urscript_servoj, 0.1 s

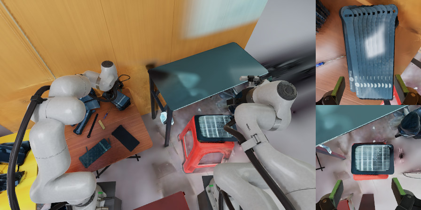R joints -4 -63 -8 -161 -2 126 -6, 347 -446 389, 47 2 -88, -1 -100 -2, 91. L joints 3 34 -16 -101 18 136 -70, 671 267 96, 8 5 -100, 77 -64 3, 91. Camera -152 -7 1140, 57 -3 -82, -6 -100 -1
servoj([-0.0672, -1.0911, -0.1447, -2.8016, -0.0386, 2.1919, -0.1067]) # right
rq_move(0) # right
servoj([0.0552, 0.5873, -0.2712, -1.7606, 0.3116, 2.3753, -1.2285]) # left
rq_move(0) # left

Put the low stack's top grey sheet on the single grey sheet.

servoj([0.0764, 0.6337, -0.2904, -1.7462, 0.2761, 2.4173, -1.1989]) # left
